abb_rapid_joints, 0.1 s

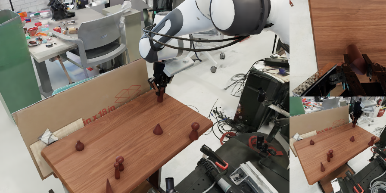R joints -13 42 -3 -94 3 138 -19, 667 -184 69, 2 0 -100, -3 100 0, 27. Camera 25 443 713, 61 -51 -60, -64 -77 0
MoveAbsJ [-12.7,42.3,-3.2,-94.1,3.4,138.4,-18.9], vmax, fine, tool0;
g_MoveTo 27.3;

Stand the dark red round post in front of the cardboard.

MoveAbsJ [-8.1,38.5,-3.9,-97.8,2.4,136.8,-13.3], vmax, fine, tool0;
g_MoveTo 0.0;
